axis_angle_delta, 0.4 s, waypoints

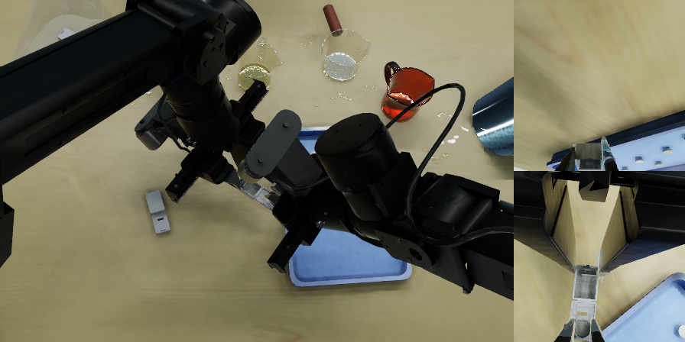R 251 -36 64, 37 55 -75, 83 -56 0, 10. L 279 3 46, -25 -32 -91, 82 -58 -2, 18. Camera 2 12 711, 40 -4 -92, 0 -100 4

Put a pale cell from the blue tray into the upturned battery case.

right position: 0.5 0.4 0.8; rotation: 0.89 -0.42 -0.19 2.5; gripper: 0.5
left position: 0.0 0.0 0.1; rotation: -0.77 -0.46 0.43 0.3; gripper: 0.3
